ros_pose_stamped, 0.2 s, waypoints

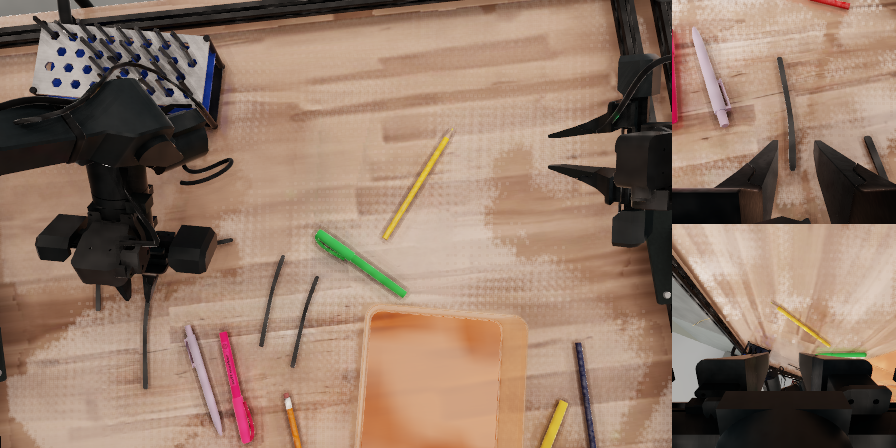R 124 -268 117, 24 75 -61, -94 3 -34, 30. L 27 228 38, -76 15 -63, 20 98 -1, 21. Camera 5 -8 699, 11 -1 -99, -11 -99 0
right_pose: {position: {x: 0.1240, y: -0.2677, z: 0.1172}, orientation: {x: -0.676, y: 0.592, z: 0.172, w: 0.404}}
right_gripper: {position: 0.0297}
left_pose: {position: {x: 0.0273, y: 0.2282, z: 0.0383}, orientation: {x: -0.094, y: -0.898, z: -0.040, w: 0.427}}
left_gripper: {position: 0.0208}

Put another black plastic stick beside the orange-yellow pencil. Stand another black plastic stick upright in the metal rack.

right_pose: {position: {x: 0.1241, y: -0.2682, z: 0.1173}, orientation: {x: -0.674, y: 0.594, z: 0.173, w: 0.404}}
left_pose: {position: {x: 0.0205, y: 0.2296, z: 0.0122}, orientation: {x: -0.097, y: -0.898, z: -0.038, w: 0.427}}
left_gripper: {position: 0.0221}
